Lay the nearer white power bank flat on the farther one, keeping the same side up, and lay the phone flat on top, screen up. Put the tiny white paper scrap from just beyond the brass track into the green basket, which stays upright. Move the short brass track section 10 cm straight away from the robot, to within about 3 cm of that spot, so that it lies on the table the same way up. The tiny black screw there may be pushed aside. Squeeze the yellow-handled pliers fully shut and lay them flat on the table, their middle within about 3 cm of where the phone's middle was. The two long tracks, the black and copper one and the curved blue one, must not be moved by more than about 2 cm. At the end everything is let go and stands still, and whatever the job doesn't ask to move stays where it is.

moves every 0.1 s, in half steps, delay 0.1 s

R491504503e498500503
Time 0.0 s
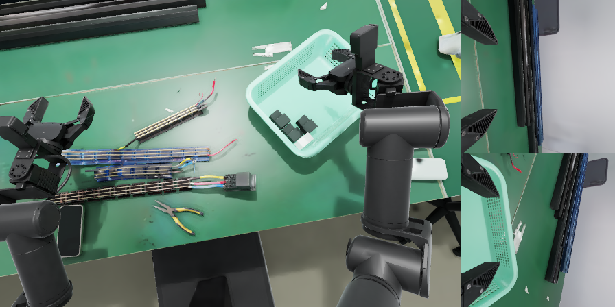C578 R556651350461559570586497551108e571623223 L390649323499526597600500501109e400646179

R463512509498500503500e490504510
R421526516496498509500e478506521
R378538519493494514500e467510531
R345546518490492515500e457510541
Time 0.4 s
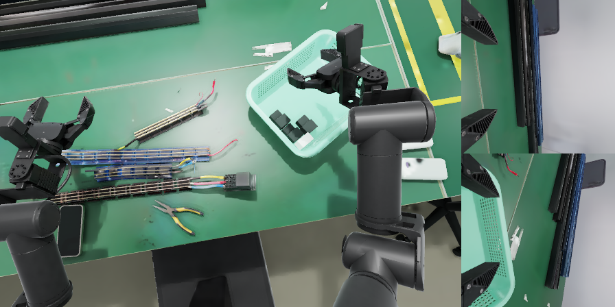C578 R543656353457559568586503551108e567624226 L390649323499526597600500501109e400646179

R316546515487492513500e449506550
R291546501484488509500e440504556
R277542486485486504500e436498558
R277540469484484499500e433492559
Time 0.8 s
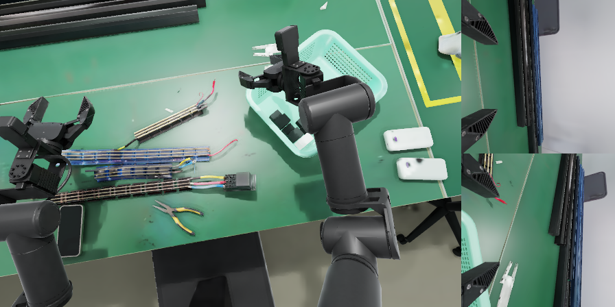C578 R504666353450563559582514555108e556624236 L390649323499526597600500501109e400646179

R285536450483480493500e430486561
R301530437485478487500e429480558
R325526429488478482500e431476555
R354524427493480478500e436472548
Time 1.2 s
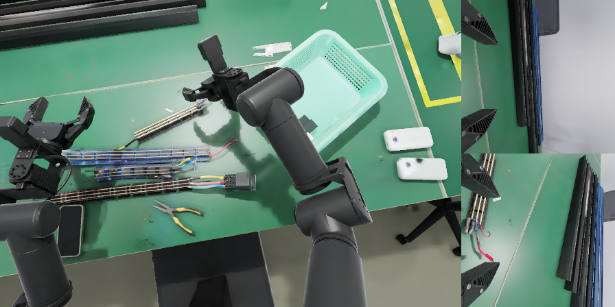C578 R464674341448573545576515564108e543622247 L390649323499526597600500501109e400646179

R386522430495480475500e443470541
R415518437498482474500e449470536
R440512449501484477500e459474528
R460510463502488482500e469480520
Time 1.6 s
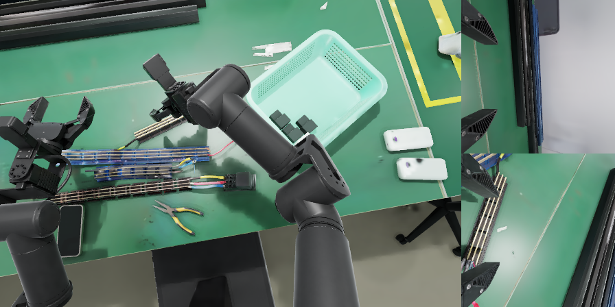C578 R445678327458583537569502573108e533616254 L390649323499526597600500501109e400646179

R479506478501494488500e482488512
R493502493e491494506
hold
hold
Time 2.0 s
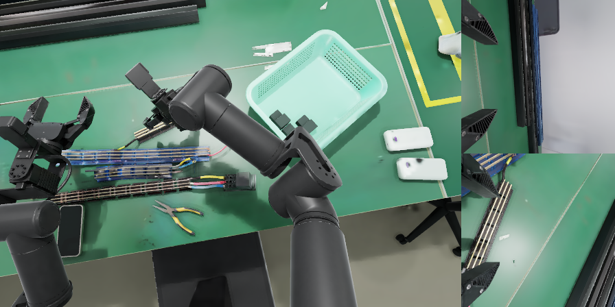C578 R444679326460584537568500574108e530615256 L390649323499526597600500501109e400646179

hold
hold
R494514508498500499460
R493528517495502497460
R489542527493504493460
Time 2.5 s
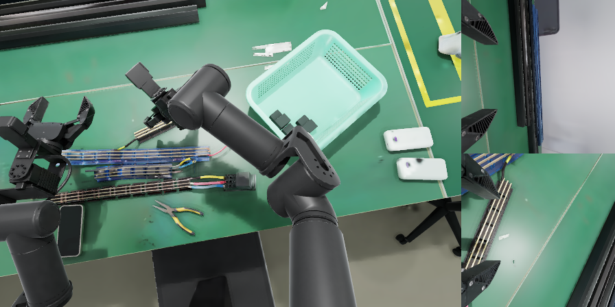C578 R443682327461585535568500573088e527614257 L390649323499526597600500501109e400646179

R489546531493506493460
R491528520496504495460
R495526514498502496465
R494530513499502497478
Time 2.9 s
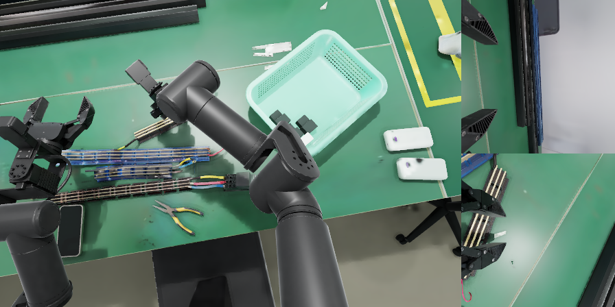C578 R442689332465588533570500571036e519611258 L390649323499526597600500501109e400646179

R496532509498502496490
R497526508e478484507
R498510506e492484509
R504510505
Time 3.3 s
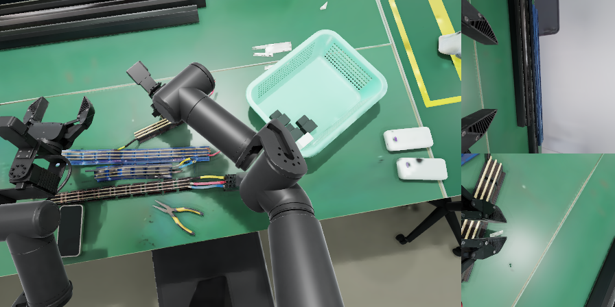C578 R440694332467589532570500571027e515609259 L390649323499526597600500501109e400646179

R504512505
R503516502
R498516499
R499518497
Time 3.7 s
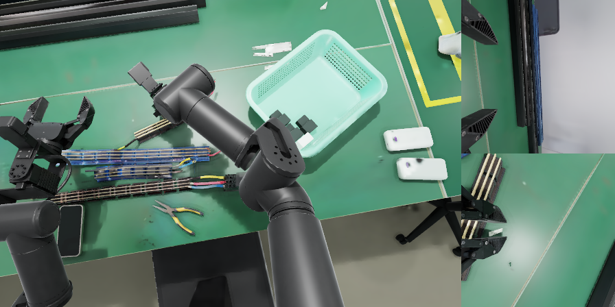C578 R441696334467588533571500571027e515609259 L390649323499526597600500501109e400646179

R499516497
R499510497
R499504497
hold
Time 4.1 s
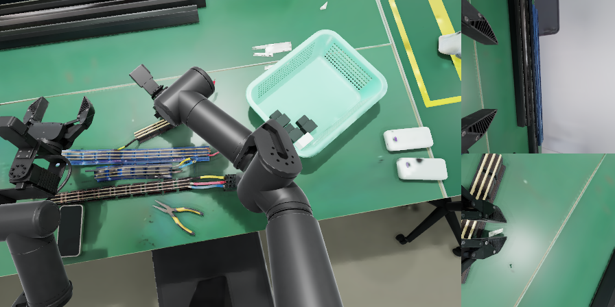C578 R441698333467589533571500571027e514609259 L390649323499526597600500501109e400646179

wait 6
R502502501
R499504502
R500510500
R498512499
R499512497
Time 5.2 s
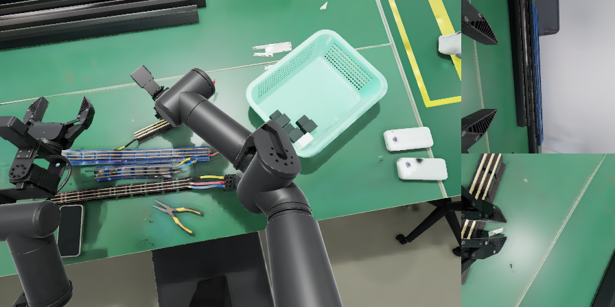C578 R441700333467588533571500571027e514610258 L390649323499526597600500501109e400646179

R499512497
R498512499
R497514498
R500500500
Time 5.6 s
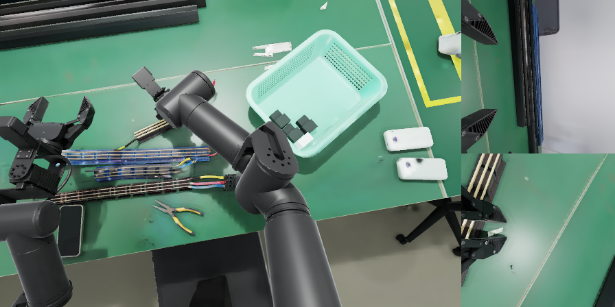C578 R441701334467588534571500571027e513610258 L390649323499526597600500501109e400646179

R500500500500500500500
hold
hold
hold
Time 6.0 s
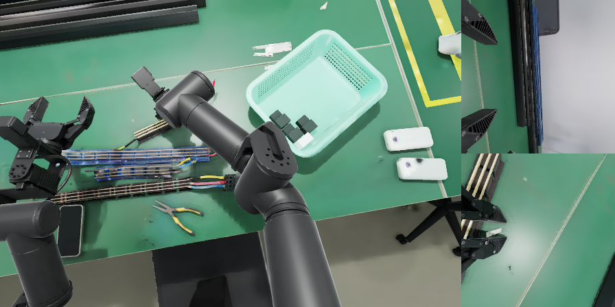C578 R440701334466588533571500571027e512610258 L390649323499526597600500501109e400646179

hold
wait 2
R500500500498500499474
R500500500498500499474
R501502498498500499482
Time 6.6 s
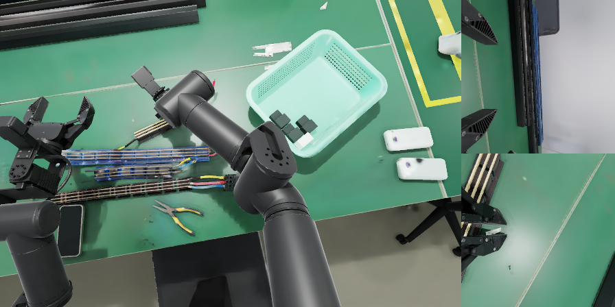C578 R441701334467588533571500571007e512610258 L390649323499526597600500501109e400646179

R499502497498500499494
R499502497498500499494
R499502497498500499494
hold
